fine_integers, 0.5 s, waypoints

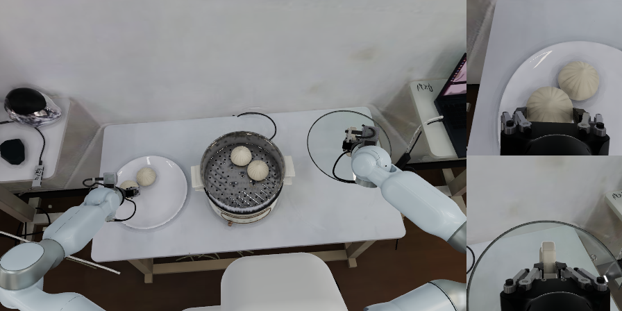R 607 -405 309, 69 -18 -71, -25 -97 0, 20. L 605 410 40, 50 -2 -87, -4 -100 0, 71. Camera 0 18 1390, 47 -2 -88, -8 -100 -2
60679,-40476,30881,27927,-3492,11576,2047,60483,41048,4008,30209,-607,8099,7122

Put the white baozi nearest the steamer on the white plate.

60680,-40505,30898,27904,-3505,11574,0,60430,41149,2200,30245,-601,8049,6004
